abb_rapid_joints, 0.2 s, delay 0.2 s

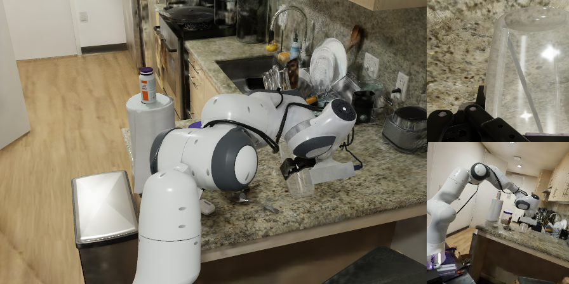R joints 7 23 -34 -100 49 127 -83, 689 -194 101, 41 28 -87, -52 85 3, 81. Camera -545 -202 912, 85 19 -50, 21 -98 0
MoveAbsJ [6.9,23.5,-33.7,-99.5,49.2,126.6,-82.6], vmax, fine, tool0;
g_MoveTo 81.1;

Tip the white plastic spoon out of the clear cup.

MoveAbsJ [13.1,25.3,-38.8,-96.8,30.6,120.6,-67.0], vmax, fine, tool0;
g_MoveTo 41.2;
